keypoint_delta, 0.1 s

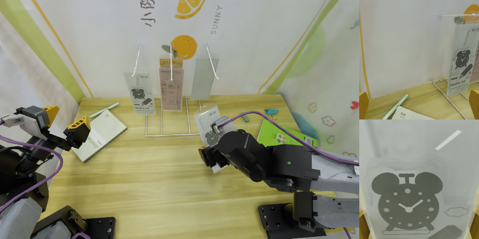R 135 482 239, -30 66 69, 88 -9 47, 85. L -300 388 272, 33 -1 94, 94 0 -33, 93. Camera 620, 3 83 56, 100 -3 0

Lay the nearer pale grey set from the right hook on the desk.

R501505493542545449500547446 L500500500504500498496500502
